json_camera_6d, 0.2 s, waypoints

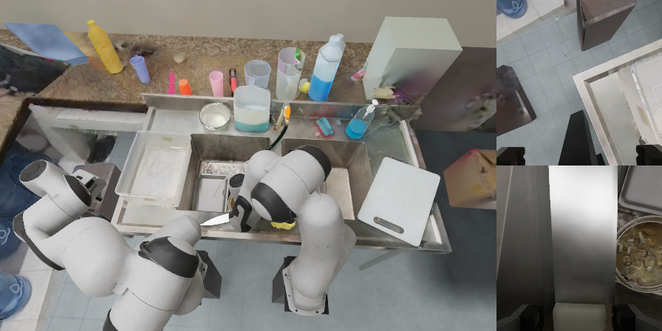R 8 218 1230, 17 57 80, -19 -78 60, 49. L -553 154 931, 0 50 87, 43 -78 45, 78. Camera 1195, 0 -50 -87
{"right": {"position": [0.008, 0.218, 1.230], "rotation": [-0.967, 0.255, 0.022, -0.192, -0.779, 0.597], "gripper": 0.049}, "left": {"position": [-0.553, 0.154, 0.931], "rotation": [-0.901, -0.373, 0.220, 0.433, -0.782, 0.449], "gripper": 0.078}}

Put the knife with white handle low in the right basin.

{"right": {"position": [0.009, 0.217, 1.231], "rotation": [-0.967, 0.254, 0.021, -0.191, -0.777, 0.599], "gripper": 0.049}, "left": {"position": [-0.553, 0.154, 0.931], "rotation": [-0.902, -0.373, 0.219, 0.432, -0.782, 0.449], "gripper": 0.078}}
